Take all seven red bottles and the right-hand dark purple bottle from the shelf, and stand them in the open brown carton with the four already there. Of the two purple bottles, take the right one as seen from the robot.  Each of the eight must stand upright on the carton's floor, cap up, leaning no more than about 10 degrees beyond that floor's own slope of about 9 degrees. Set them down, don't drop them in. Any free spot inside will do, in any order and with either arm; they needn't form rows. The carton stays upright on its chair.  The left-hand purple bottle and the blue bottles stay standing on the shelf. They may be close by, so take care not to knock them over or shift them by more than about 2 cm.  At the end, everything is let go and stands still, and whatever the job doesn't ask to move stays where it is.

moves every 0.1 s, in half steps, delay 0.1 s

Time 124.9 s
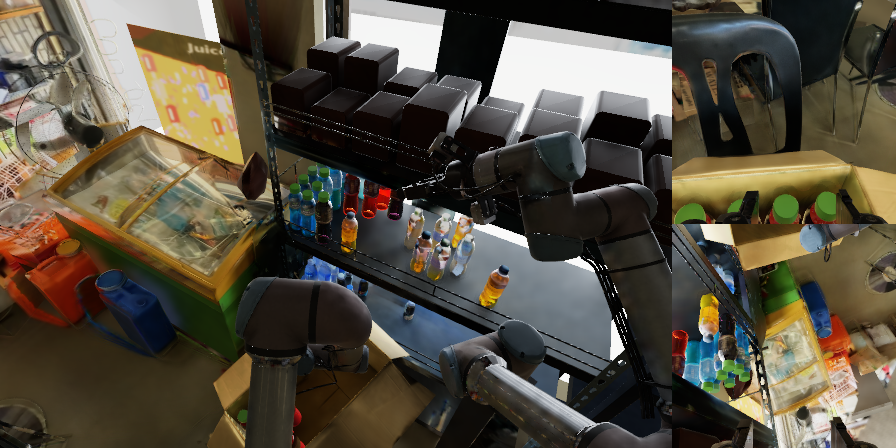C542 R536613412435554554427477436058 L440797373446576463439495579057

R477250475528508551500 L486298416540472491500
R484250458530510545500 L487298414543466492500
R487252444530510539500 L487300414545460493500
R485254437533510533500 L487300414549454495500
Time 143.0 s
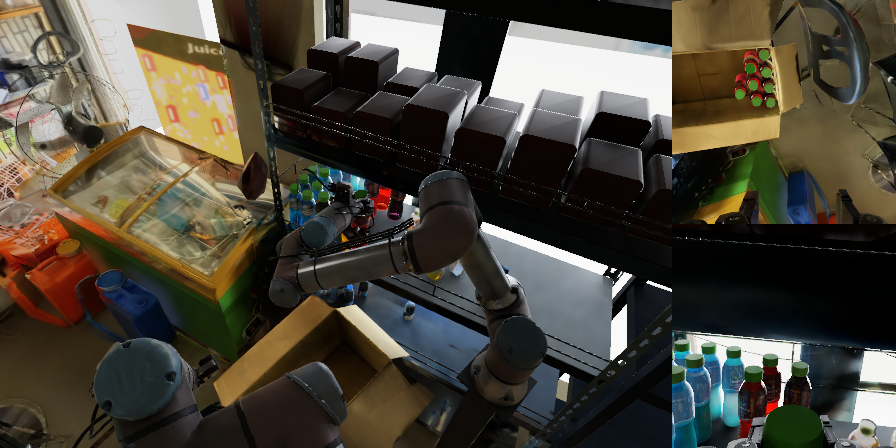C542 R518678479536532588593497464041 L433660319477591535421503439057

R423546431500434500490
R431562434500438500490
R436574436500442500490
R439586435501444498490
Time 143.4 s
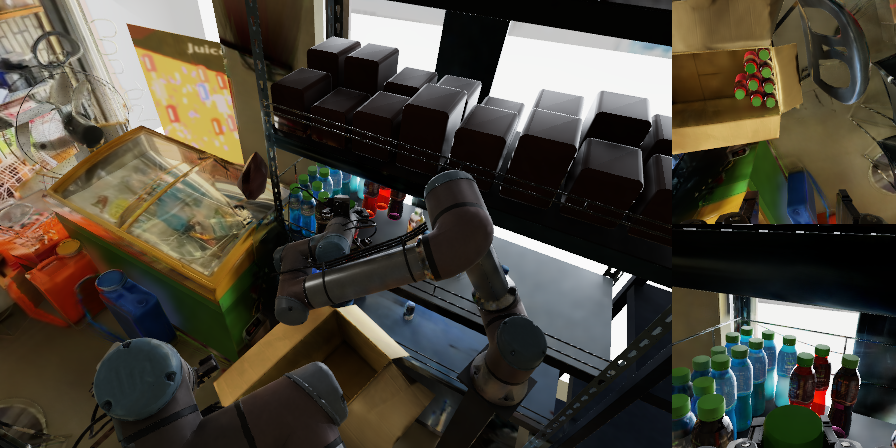C542 R509684471511532594599497490041 L433660319477591535421503439057

R441594434503446499490
R442604432503446499490
R445610431503446499490
R445618429503444499490
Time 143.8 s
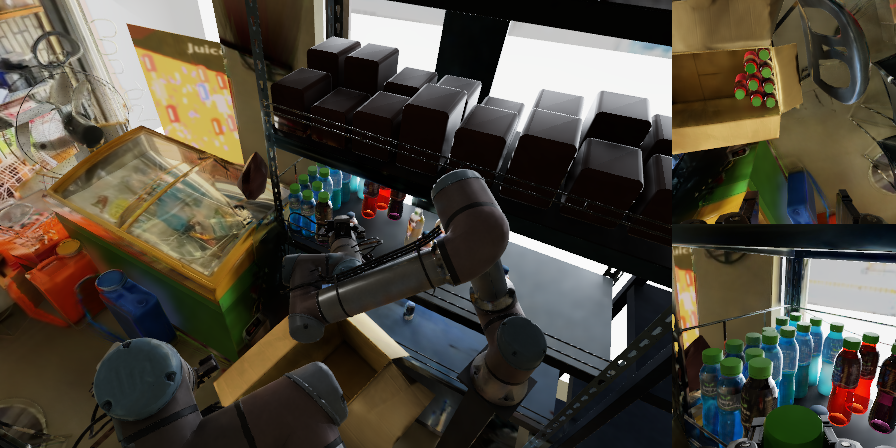C542 R501695463489532594599496513041 L433660319477591535421503439057

R443622428501444498490
R441630423500440500490
R438634420500438500490
R434644414500432500490
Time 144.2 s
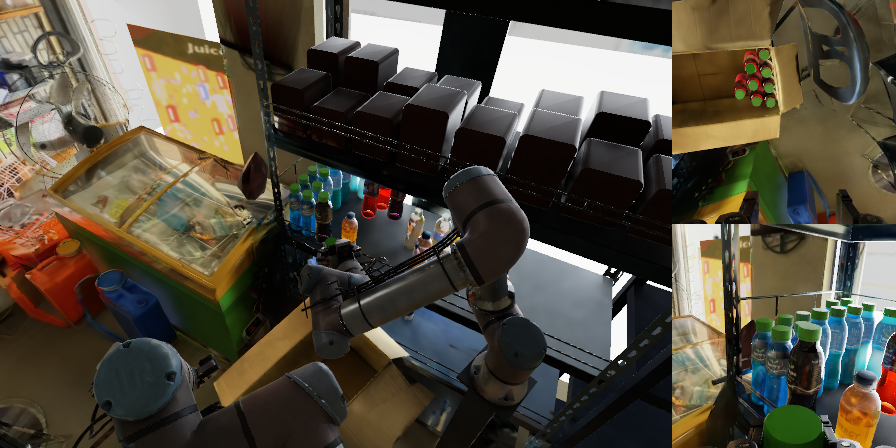C542 R494711454467532589593496536041 L433660319477591535421503439057

R432650407502428501490
R431660398502422501490
R432666390502416501490
R435670382502414501490
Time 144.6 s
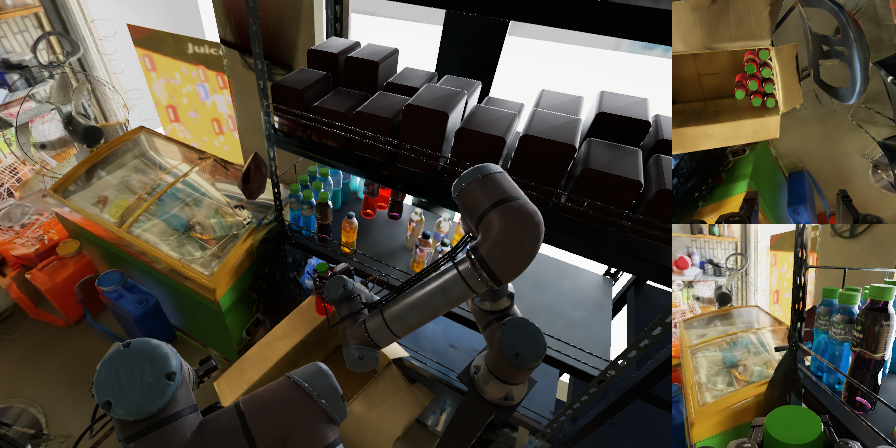C542 R485730443442532575579497562040 L433660319477591535421503439057

R441674376502412501490
R446676374502412501490
R451674371502410501490
R460662377502416501490
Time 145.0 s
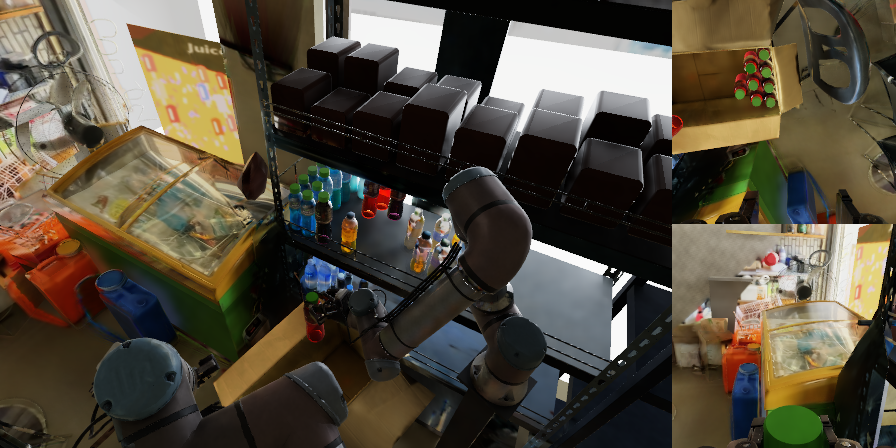C542 R477751428419532550551497586041 L433660319477591535421503439057

R464648384502420501490
R475624401502432501490
R480604416502442501490
R489572443500460500490
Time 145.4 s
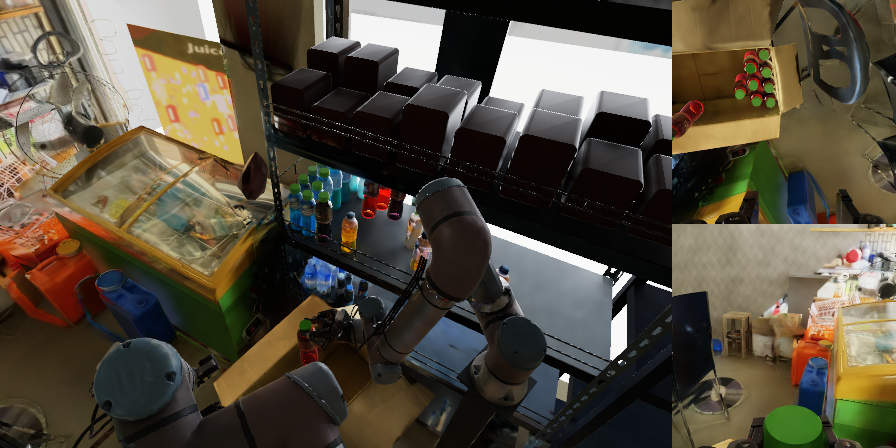C542 R472768415408532522522496597040 L433660319477591535421503439057

R497546463500474500490
R497522480500486500490
R497508490499492502490
R498502495
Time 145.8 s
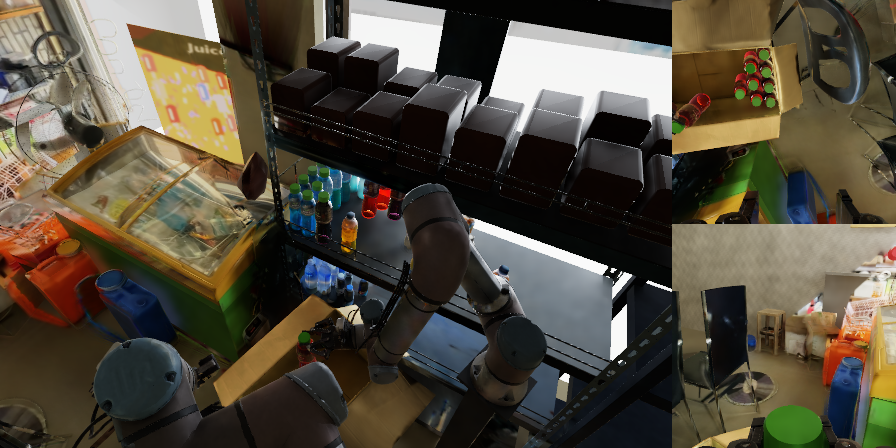C542 R472774411406532512512496599040 L433660319477591535421503439057

hold
hold
hold
hold
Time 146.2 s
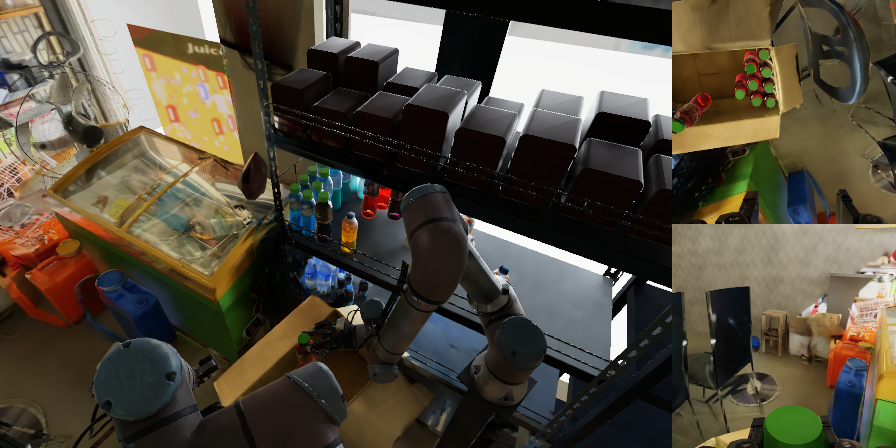C542 R472774410406532511510497599040 L433660319477591535421503439057

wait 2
R498518489500494500490
R496536475502486501490
R493570450502470501490
R491598431502458501490
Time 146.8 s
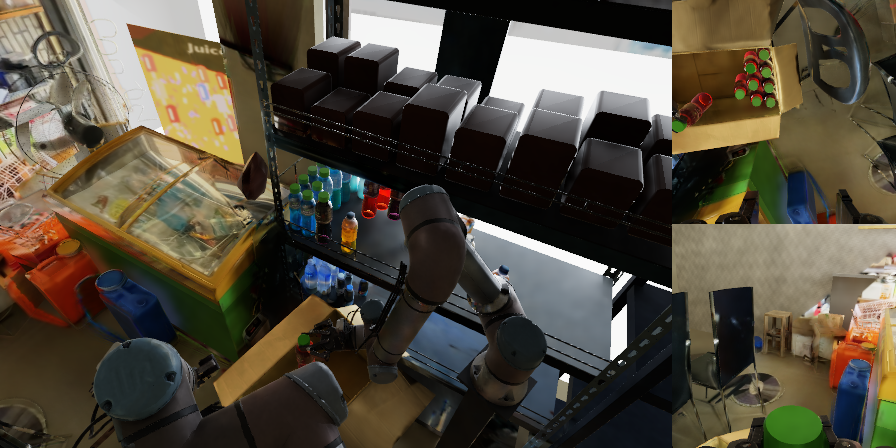C542 R471776409405531508507496600040 L433660319477591535421503439057

R488628410500444500490
R489650396500436500490
R488658393501434498490
R489658396501438496490
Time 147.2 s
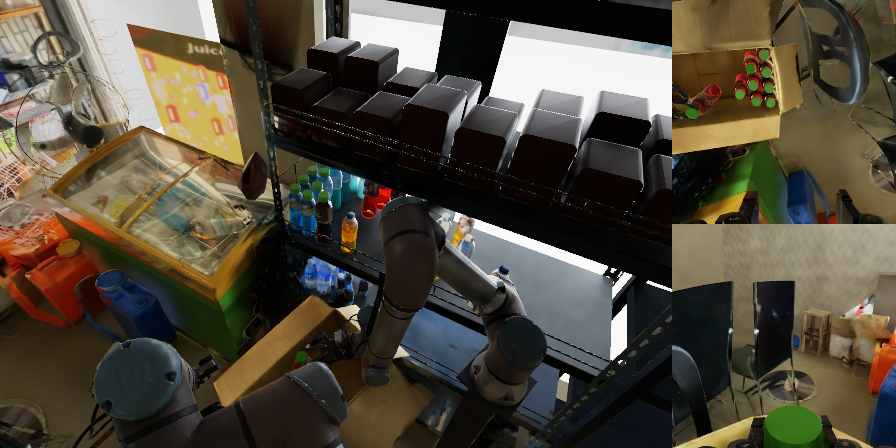C542 R469792398406531486484496599040 L433660319477591535421503439057

R488654406503444492490
R487650414504450489490
R483650424506456483490
R479650429507460481490
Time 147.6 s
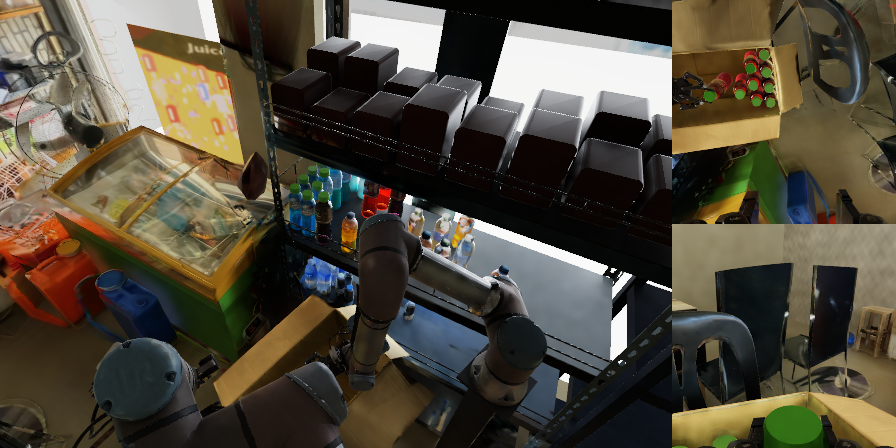C542 R467810387413535465462496592040 L433660319477591535421503439057

R476650438508468479490
R472650443508474479490
R472642454509484482490
R471636464508492484490
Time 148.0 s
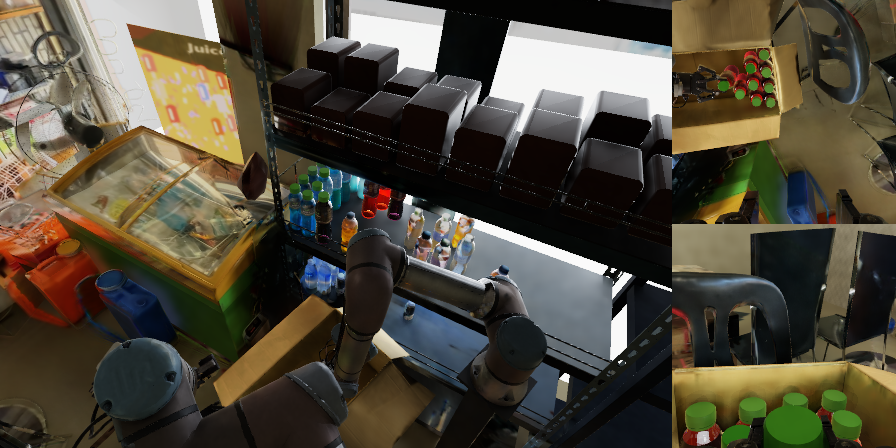C542 R464828379421543456450496586040 L433660319477591535421503439057

R477616475507498488490
R482602485506502489490
R481580487505502493490
R481564489502502494490
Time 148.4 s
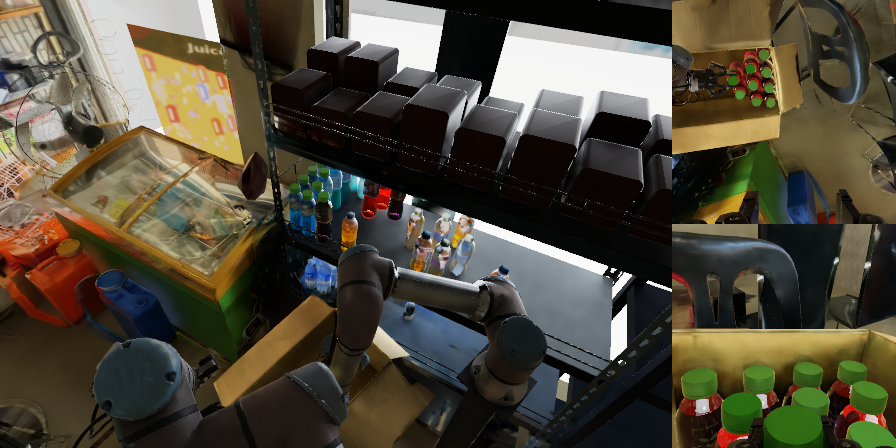C542 R461841377423548457449496586040 L433660319477591535421503439057

R484544490501500496518
R490528492501500498518
R496516494501500498518
R499510497501500498518
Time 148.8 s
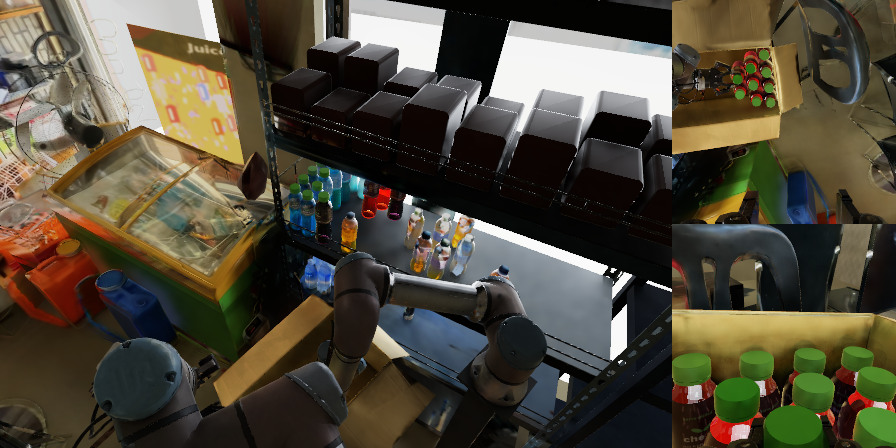C542 R459846376424549457449496586041 L433660319477591535421503439057

R501506498501500498517
R503506499
R503504499
hold
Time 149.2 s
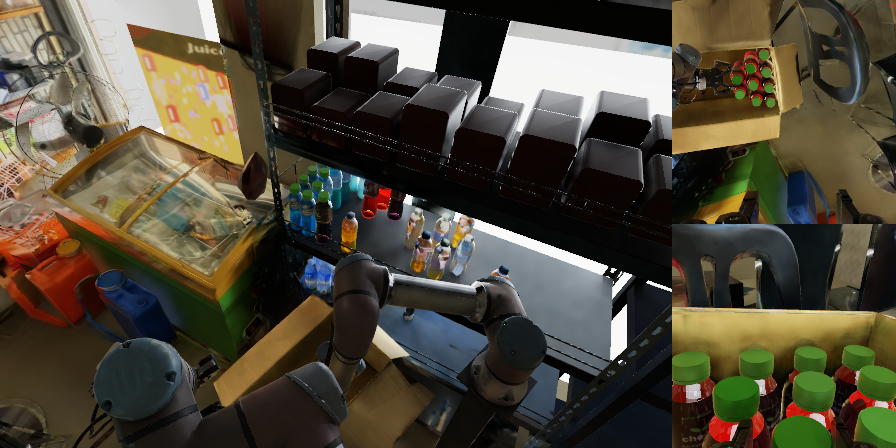C542 R459846376424549457449496586058 L433660319477591535421503439057

hold
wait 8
R515484512500504494500
R528470521499508485500
R547442545506516472500
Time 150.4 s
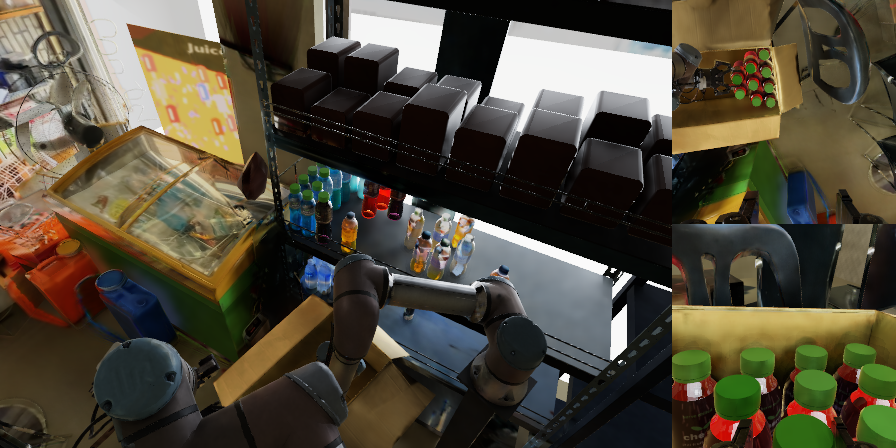C542 R459846376424550458450497586058 L433660319477591535421503439057

R563422566512522462500
R572394595518530451500
R576374617523538442500
R576358636521548437500
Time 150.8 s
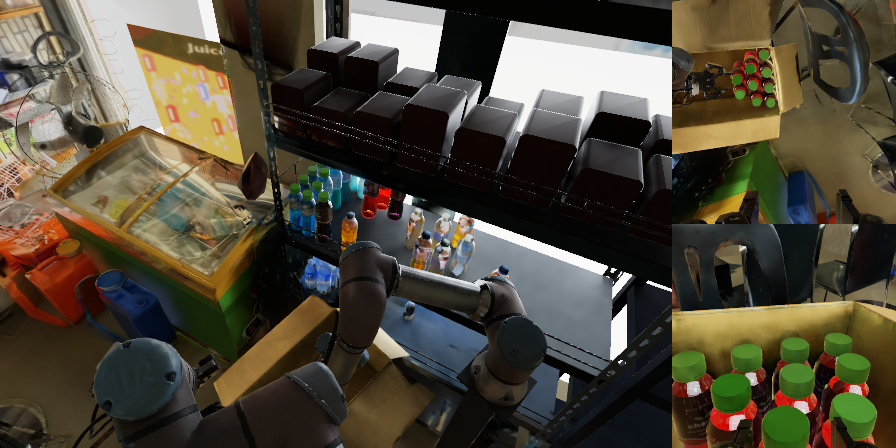C542 R466836384430564468458500591058 L433660319477591535421503439057

R573348648520558435500
R571342656515570437500
R567340659510580438500
R564338658504596444500
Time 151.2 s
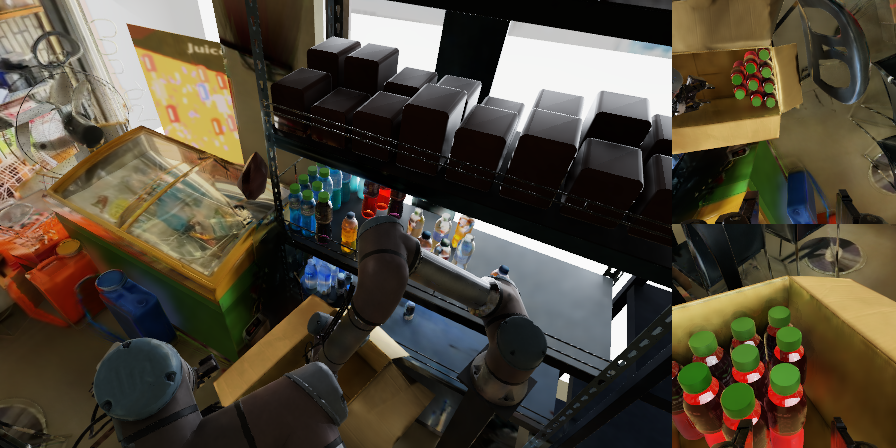C542 R474819402445583489482501598058 L433660319477591535421503439057

R553336656500606449500
R549342646496616458500
R545346638493624466500
R540356628492628476500
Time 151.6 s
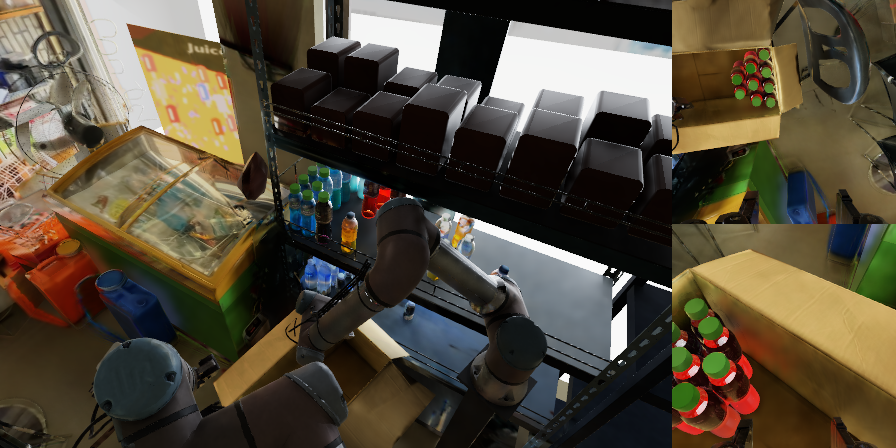C542 R481800420463593509527501596058 L433660319477591535421503439057

R537362620491630484500
R535368613495632490500
R533372608496632494500
R533372606501634498500
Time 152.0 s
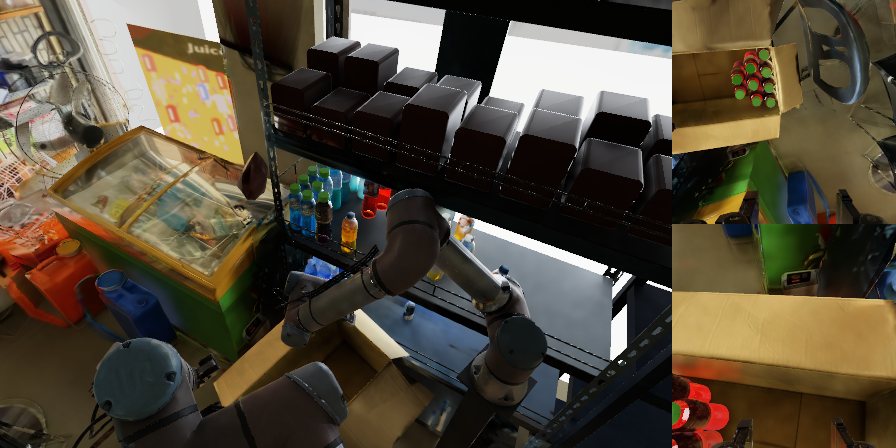C542 R485784434479595522573500569058 L433660319477591535421503439057

R534372604504634500500
R535368607512632502500
R537364607516632504500
R543354616525630501500
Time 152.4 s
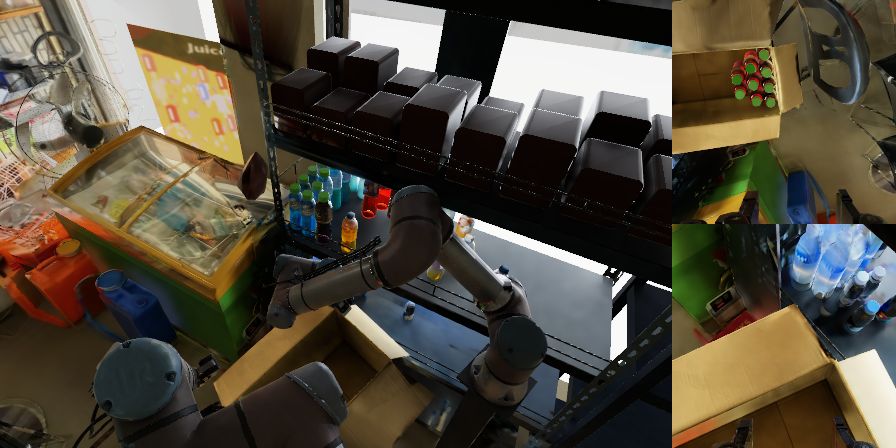C542 R489769447495595532598499520058 L433660319477591535421503439057

R548346620530628498500
R552336626539620493500
R556326631545612487500
R558320632550600480500
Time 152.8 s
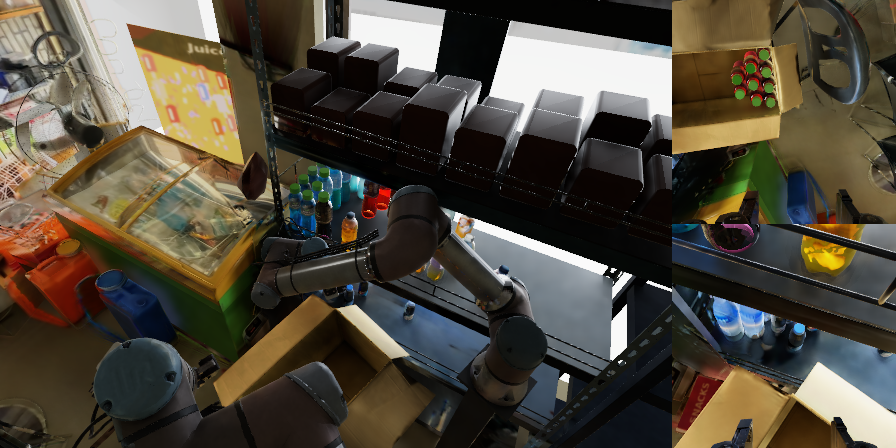C542 R495751461515590541595498468058 L433660319477591535421503439057

R560314633550590474500
R562314632550576467500
R564316632551568461500
R564334626547556460500
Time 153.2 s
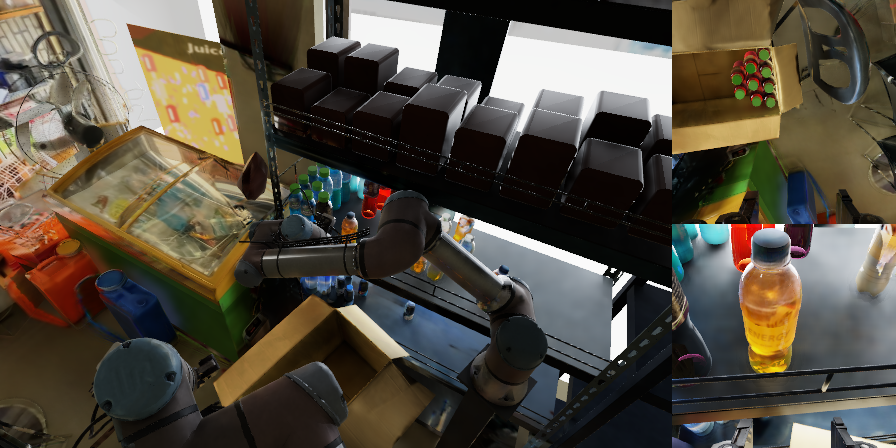C542 R502729477542577548576499435058 L433660319477591535421503439057

R567350620542550460500
R569378615535542462500
R570400611530538464500
R571424614526530469500
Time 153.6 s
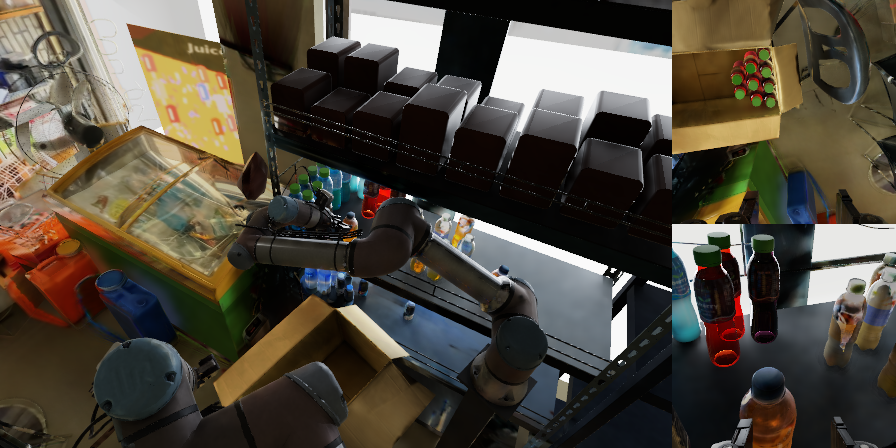C542 R510712492563560549561499421058 L433660319477591535421503439057

R570440617523526472500
R559454624517512476500
R548462631514498480500
R530460643511480483500
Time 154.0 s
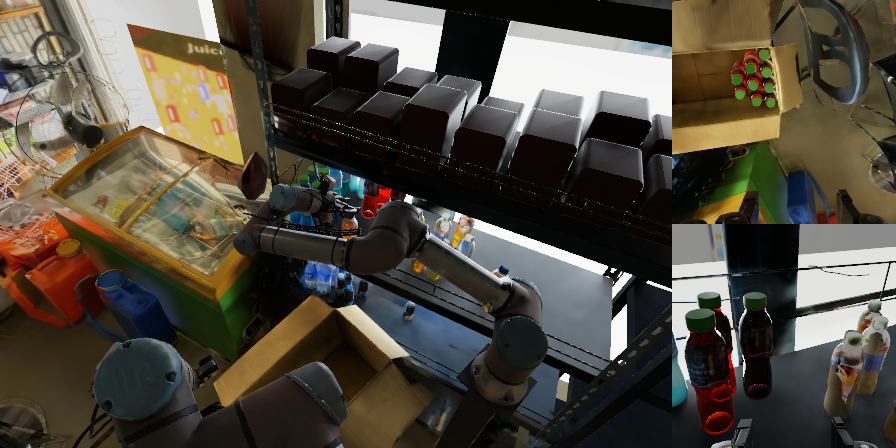C542 R518705506574548548554500416058 L433660319477591535421503439057

R516454655509466486500
R511454662510454484500
R511456668512448485500
R522468649512454485500
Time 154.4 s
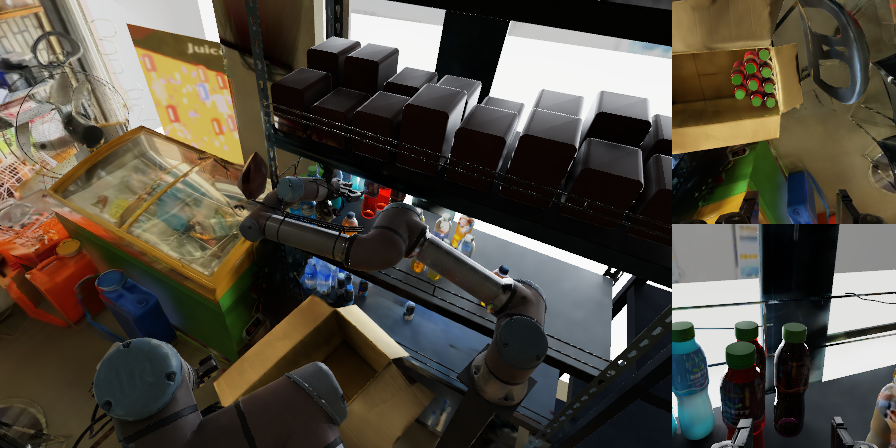C542 R520700524568542560566500425058 L433660319477591535421503439057

R533480629511462487500
R531488590507474492500
R524494558504486495500
R514498531503492497500
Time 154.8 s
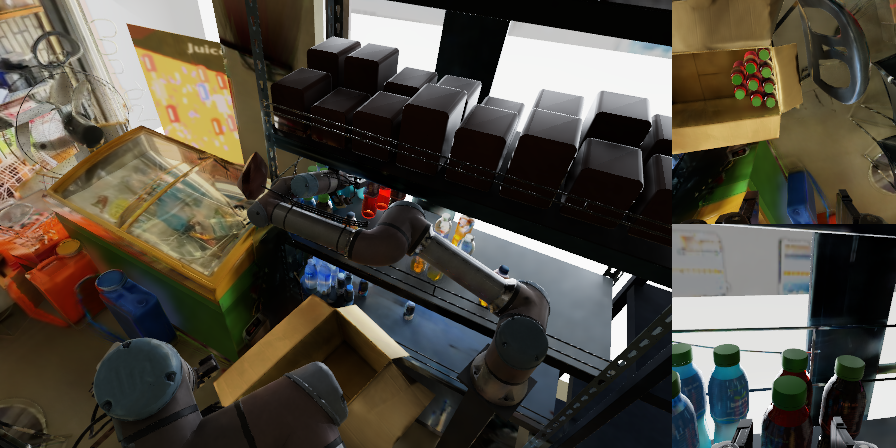C542 R523698539560537571577499436058 L433660319477591535421503439057

R507498515
R504500508
hold
hold
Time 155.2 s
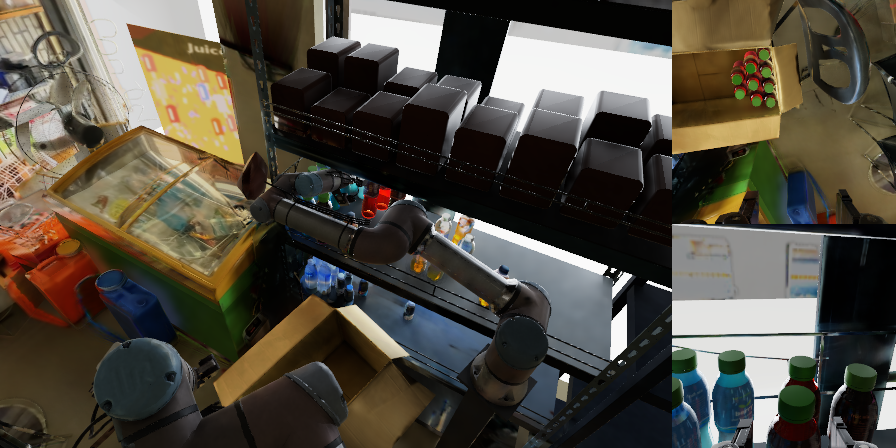C542 R524698541559536572578499437058 L433660319477591535421503439057

hold
hold
hold
hold
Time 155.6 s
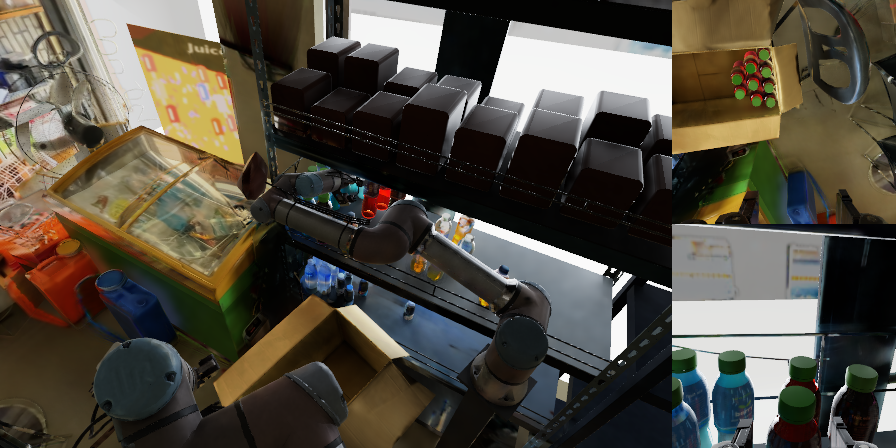C542 R524697541559535572578499437058 L433660319477591535421503439057

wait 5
R510510508497500501500
R519518518
R534528534
R547532547501500503500
R551542553
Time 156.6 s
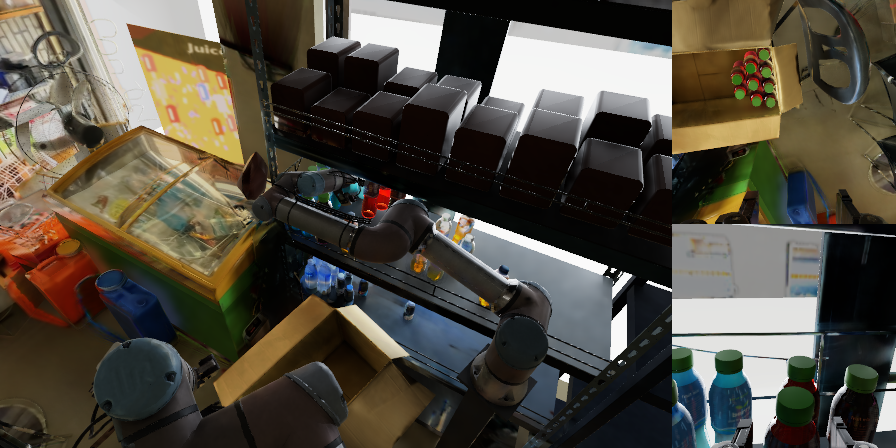C542 R527699543559536572578499437058 L433660319477591535421503439057

R554548556
R556544557
R558538557
R551528553504500501500
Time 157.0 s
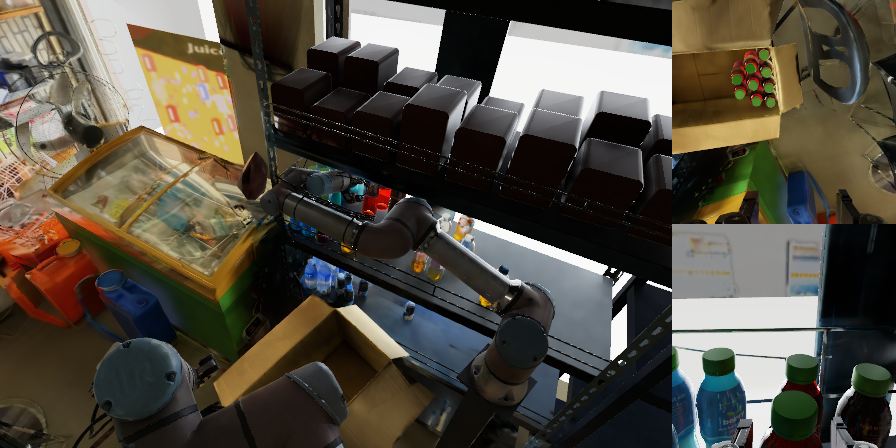C542 R533704549559536572578500437058 L433660319477591535421503439057

R545520546505502504500
R531514533505502504460
R520510522505502504460
R510506512503500503460
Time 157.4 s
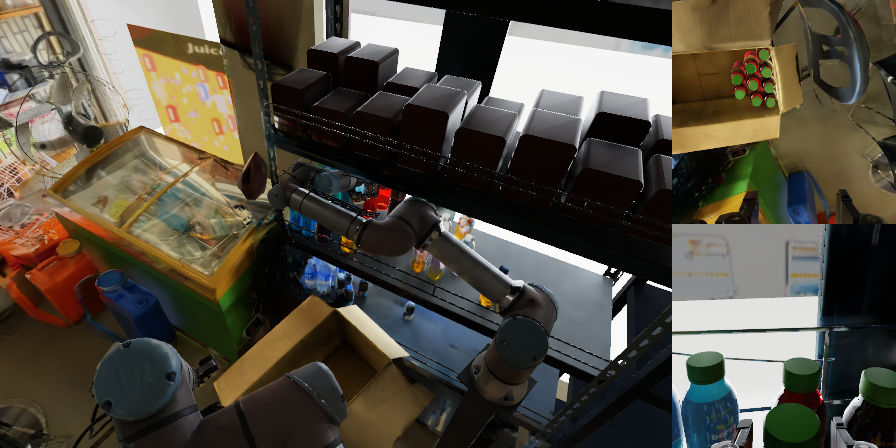C542 R538706554559536573577502437058 L433660319477591535421503439057

R505504508
R502504505502500501460
R503502503500500500460
R502502501500500500460
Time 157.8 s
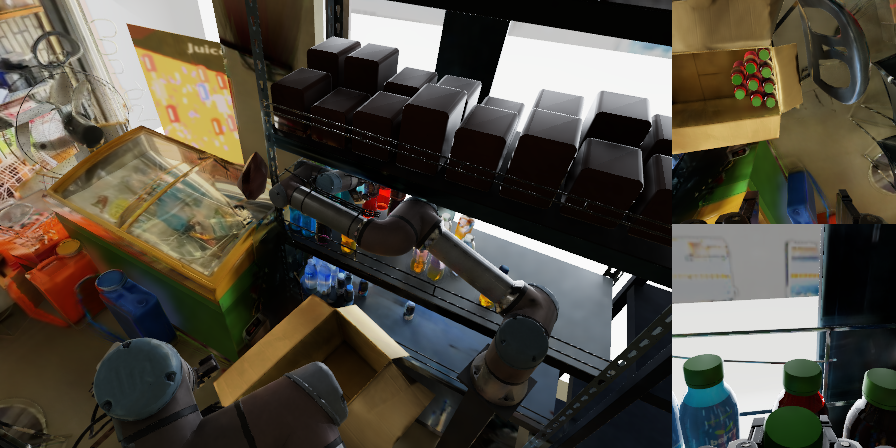C542 R539707555558536573577503437040 L433660319477591535421503439057

R502502501500500500460
hold
hold
hold
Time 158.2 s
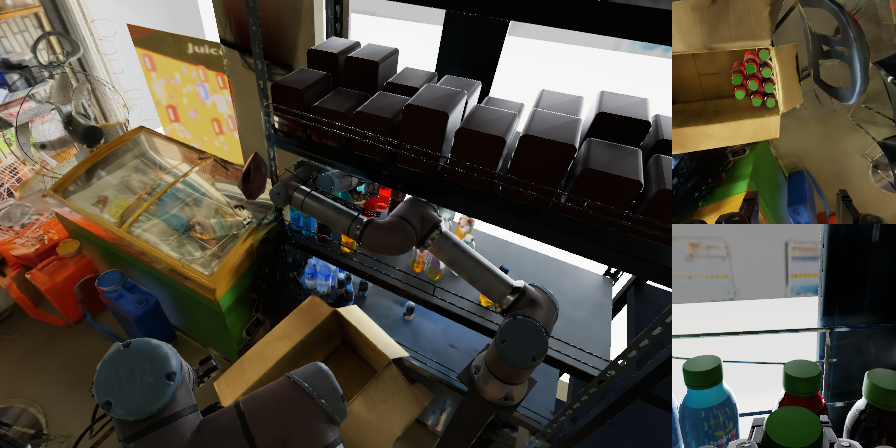C542 R539707555558536573577503437040 L433660319477591535421503439057

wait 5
R498488495
R494474487500504500490
R482464472501506498490
R471456457501508498490
R450456439503508499490
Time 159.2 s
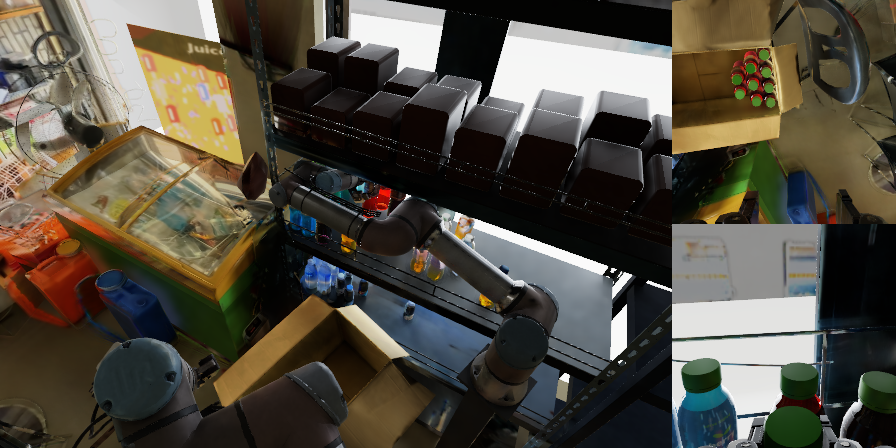C542 R538704553560536572576503435040 L433660319477591535421503439057

R434456425503510499490
R420460411501508498490
R412460404501508498490
R418472410500508500490
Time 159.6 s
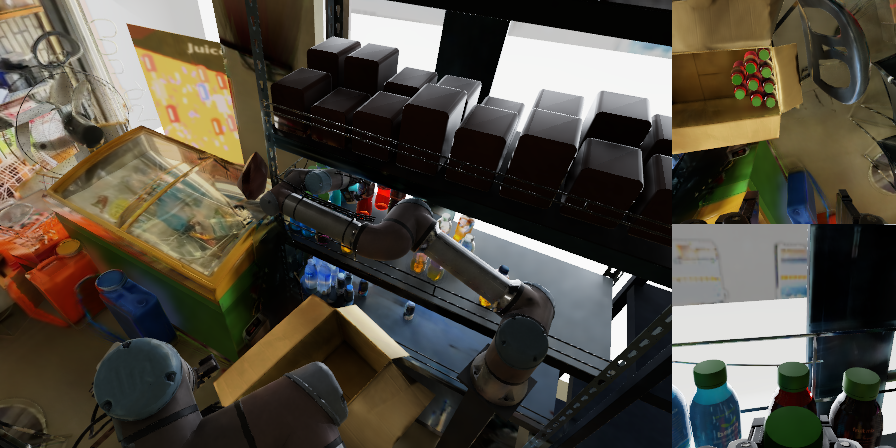C542 R530699544562535570574503433040 L433660319477591535421503439057

R428486418497508501490
R459498427497516501490
R486506433497524501490
R518516428497538501490
